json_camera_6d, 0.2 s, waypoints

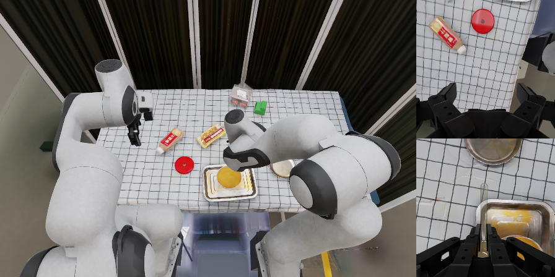R 163 84 1121, 22 49 84, 13 84 -53, 7. L -263 -17 917, -1 53 84, 15 84 -53, 85. Camera 1120, 0 -52 -85
{"right": {"position": [0.163, 0.084, 1.121], "rotation": [0.967, -0.226, -0.121, 0.130, 0.840, -0.526], "gripper": 0.007}, "left": {"position": [-0.263, -0.017, 0.917], "rotation": [0.988, -0.125, 0.088, 0.153, 0.836, -0.528], "gripper": 0.085}}

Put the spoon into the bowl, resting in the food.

{"right": {"position": [0.144, 0.122, 1.090], "rotation": [0.956, -0.203, -0.213, 0.064, 0.850, -0.523], "gripper": 0.000}, "left": {"position": [-0.263, -0.017, 0.916], "rotation": [0.988, -0.125, 0.089, 0.153, 0.836, -0.528], "gripper": 0.085}}
